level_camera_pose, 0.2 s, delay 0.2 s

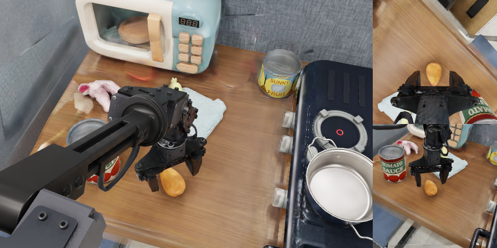R -19 521 279, -1 100 0, -90 -1 -44, 52. Camera 576, 0 82 57, 100 0 0
R495630320499600500410499456052

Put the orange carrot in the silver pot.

R495636320498600498410497456053
